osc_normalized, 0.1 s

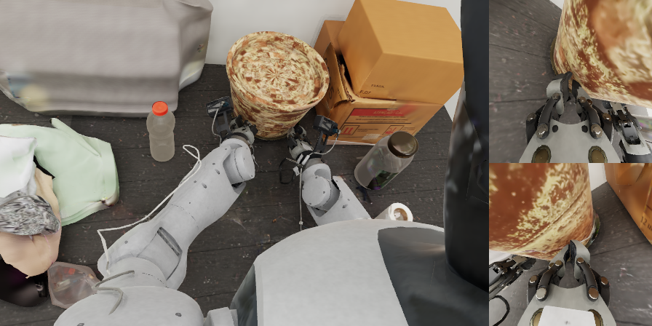R 590 -122 63, 97 14 -19, 2 -86 -51, 0. L 607 17 67, 86 -29 -43, -1 -84 55, 0. Camera -1 204 855, 51 -18 -84, -9 -98 16

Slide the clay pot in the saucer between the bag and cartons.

[0.018, 0.017, 0.002, 0.003, -0.005, 0.005, 1.00, 0.009, -0.005, 0.005, -0.002, 0.009, 0.006, 1.00]
